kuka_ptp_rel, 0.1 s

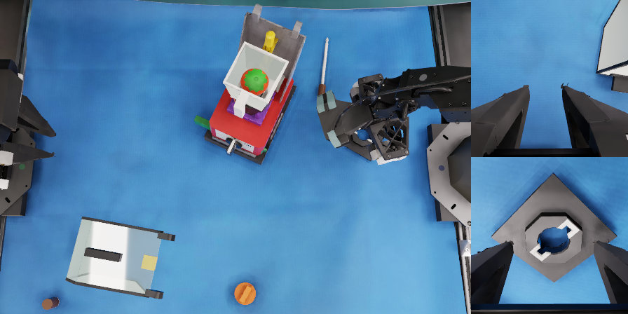R joints -18 -7 54 1 43 -34, 73 -254 35, 0 -1 -100, 97 24 0, 62. L joints -7 -51 48 1 61 -6, -8 262 226, 0 -50 -87, -100 -2 1, 24. Camera -153 3 790, 22 -1 -97, 1 -100 1

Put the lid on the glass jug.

R: PTP_REL {A1 -0.02, A2 0.62, A3 0.20, A4 0.03, A5 -0.82, A6 -0.04}
R: GRIP(63.6)
L: GRIP(25.3)
